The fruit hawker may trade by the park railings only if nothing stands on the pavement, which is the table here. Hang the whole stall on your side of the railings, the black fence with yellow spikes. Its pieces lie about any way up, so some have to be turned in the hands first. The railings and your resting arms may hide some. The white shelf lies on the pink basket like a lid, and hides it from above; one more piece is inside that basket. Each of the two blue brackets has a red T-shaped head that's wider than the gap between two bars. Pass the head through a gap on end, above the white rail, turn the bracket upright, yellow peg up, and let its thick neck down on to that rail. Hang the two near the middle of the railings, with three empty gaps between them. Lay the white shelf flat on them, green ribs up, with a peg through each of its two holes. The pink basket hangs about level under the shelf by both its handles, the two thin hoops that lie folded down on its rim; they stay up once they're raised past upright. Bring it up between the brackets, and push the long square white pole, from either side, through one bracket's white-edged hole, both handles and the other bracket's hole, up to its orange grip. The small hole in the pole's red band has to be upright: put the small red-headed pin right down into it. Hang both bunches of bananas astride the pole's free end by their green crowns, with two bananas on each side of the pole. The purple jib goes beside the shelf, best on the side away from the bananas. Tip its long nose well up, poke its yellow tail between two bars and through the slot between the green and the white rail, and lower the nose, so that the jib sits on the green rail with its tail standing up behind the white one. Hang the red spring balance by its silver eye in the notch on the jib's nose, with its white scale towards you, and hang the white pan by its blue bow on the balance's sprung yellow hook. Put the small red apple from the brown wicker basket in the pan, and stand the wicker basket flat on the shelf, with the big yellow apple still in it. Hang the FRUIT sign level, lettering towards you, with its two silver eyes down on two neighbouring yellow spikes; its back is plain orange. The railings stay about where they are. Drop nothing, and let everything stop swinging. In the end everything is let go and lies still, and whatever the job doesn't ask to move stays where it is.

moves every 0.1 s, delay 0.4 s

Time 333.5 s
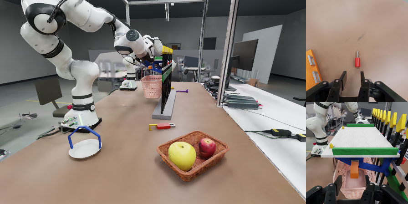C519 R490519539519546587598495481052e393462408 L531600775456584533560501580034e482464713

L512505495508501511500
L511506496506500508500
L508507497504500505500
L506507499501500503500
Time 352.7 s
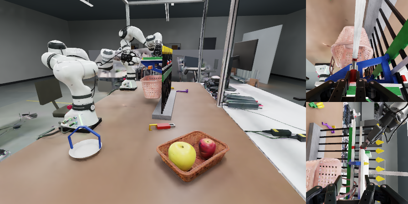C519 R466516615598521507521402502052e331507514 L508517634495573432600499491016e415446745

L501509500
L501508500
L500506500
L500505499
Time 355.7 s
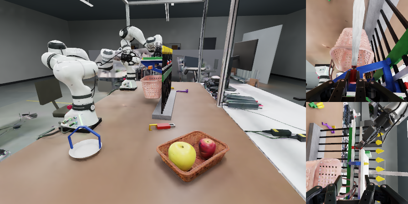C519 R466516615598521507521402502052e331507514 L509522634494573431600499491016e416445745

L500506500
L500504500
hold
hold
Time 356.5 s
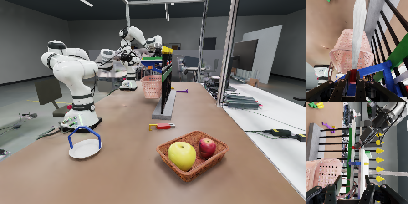C519 R466516615598521507521402502052e331507514 L508524634495573432600499491016e417445744

L500500500500500500518
L501499500500500499510
L502497500
L502497500
L502497500
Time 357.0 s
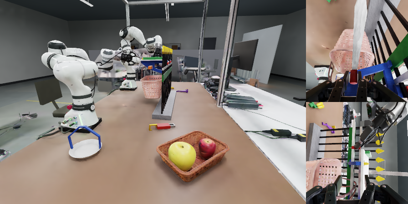C519 R466516615598521507521402502052e331507514 L508525634494573432600499491032e417445744

L502497500
L501498500
L501498500
L500498500
L500498500
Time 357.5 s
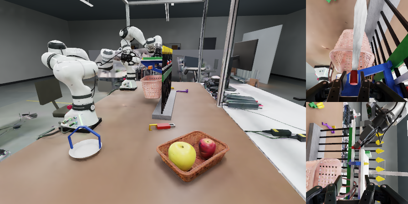C519 R466516615598521507521402502052e331507514 L508525634495573432600499491034e417445744

L501494504
L501491508
L502484515
L501479522
L500473529
L499470535502501502500
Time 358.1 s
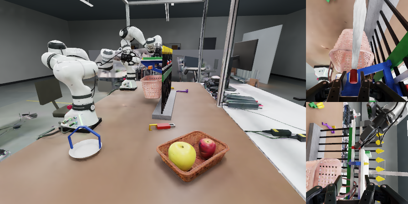C519 R466516615598521507521402502052e331507514 L509524634496573431600498491034e416445745

L498478528502500503500
L497488520503500503500
L497497512503500503500
L497503507504500503500
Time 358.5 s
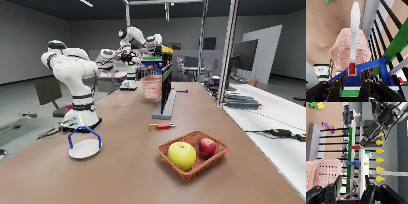C519 R466516615598521507521402502052e331507514 L510518638497572430600496491034e413446747

L498504507504500503500
L498504507504500503500
L499503505503500503500
L500501503
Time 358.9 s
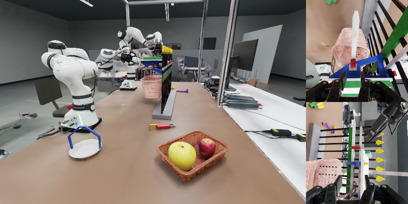C519 R466516615598521507521402502052e331507514 L510512642497571430600495491034e409448749

hold
hold
hold
hold
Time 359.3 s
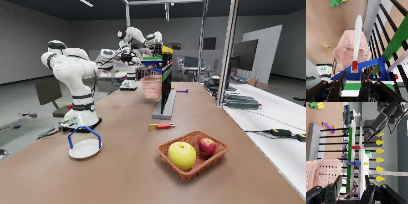C519 R466516615598521507521402502052e331507514 L509513644496573432600498491034e409448750

hold
hold
hold
hold
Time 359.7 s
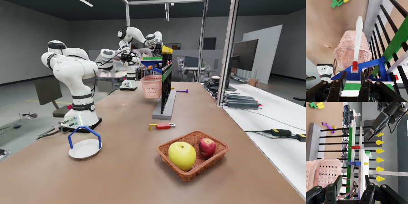C519 R466516615598521507521402502052e331507514 L509513644495573432600499491034e410448749

hold
hold
R502494487501501504500 L504487507500501498500
R504487474502503508500 L508474514501502497500
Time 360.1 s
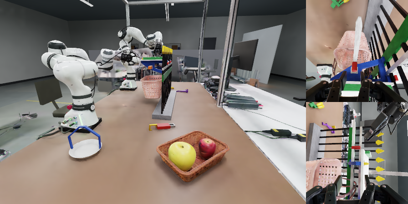C519 R466516615598521507521402502052e331506514 L509513644495573432600499491034e410448749

R505482462503504512500 L511464521502503496500
R502487468502503512500 L509469519501502497500
R501491465502503515500 L511469522502502497500
R501494462502503517500 L513469524502503497500
R502493457502504518500 L516466527503503496500
R500498466501504515500 L514473521502503497500
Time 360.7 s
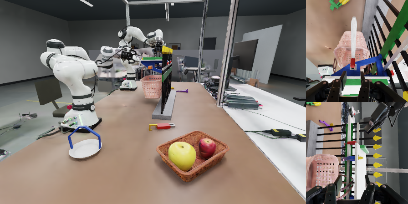C519 R468511609597523505523403499052e330504512 L512507647495574433599496489034e410448749

R500499465500503515500 L517475522502503496500
R500498463500503515500 L520476523503505495500
R502494457501504516500 L525474526504506494500
R500498467501503513500 L521480520503505495500e509493485
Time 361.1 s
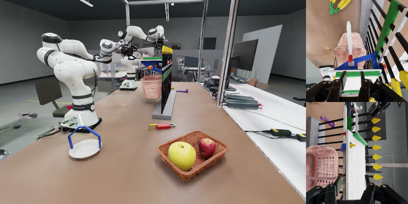C519 R470504597594534503534406495052e330493506 L516496655496576435599493486034e410448750

R500499467501502513500 L524481520503506495500e513492483
R501499465500502513500 L527482522504507494500
R502495459500503514500 L532480526505508493500
R501498468500503512500 L527485521504506495500
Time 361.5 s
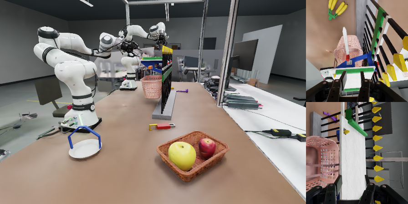C519 R472499586591542501542410492052e330486500 L521488662497577437598490483034e412447749

R501498468500502512500 L530487521505508494520
R502498465500502511500 L533489522505509493520
R504495459500502511500 L538489525506511492517
R501499468500502510500 L530492518505509494508
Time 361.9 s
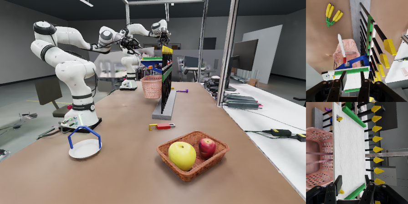C519 R473495576587549499549413490052e330480494 L528483669498580440597486478034e416446745

R501499468500502510500 L533496516505510494500
R502499466500502510500 L536501516506512493500
R504495460500502509500 L541503520507514492500
R502498469499501508500 L533503515506511493500
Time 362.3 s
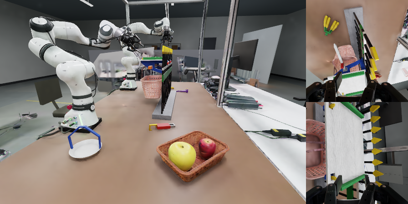C519 R476491565584555499554417488052e331475489 L536480677498583444594482471054e422444741

R499503482499501507500 L534508513506512493500
R497508493499500505500 L535514512507514492500
R496509498498501504500 L539519515508516492500
R497508498498501504500 L530515511506512494500
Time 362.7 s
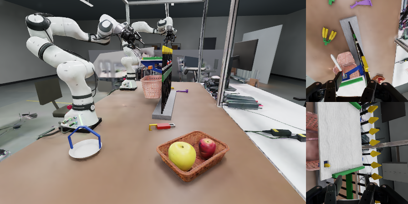C519 R478487555581559498558420486052e331473484 L546481683498586448590479461054e430443736

R497507498498501504500e505493495 L530519508506513494500
R498505499499500503500 L529523506506514494500
R499503500 L532529507506516493500
L525523504504513495500
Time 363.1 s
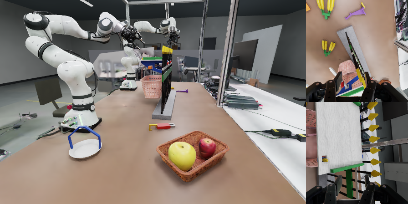C519 R477488554579561498560421486052e332471482 L555486688498589455583477450054e438443730

L525526503504513495500
R501498500 L527529501504514494500
R500498500 L529535502504516493500
R500497501 L526528501503512494500
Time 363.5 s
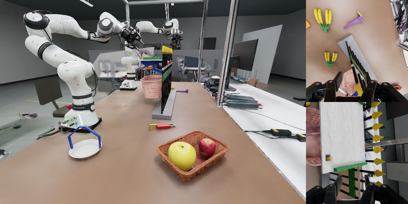C519 R477490553577563498562423487052e332470481 L562494691497593462575478438054e445444724

R500497501 L525532501503512494500
R500498501 L525535500503513494500
L526540501503515494500
L521533501502512495500
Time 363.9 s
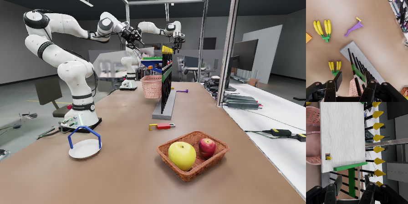C519 R477490553577563498563423488052e333470481 L567503692495595469566480428054e450445718

L520537500502512496500
L519539498502513496500
L519544498502515496500
L516537497501512496500
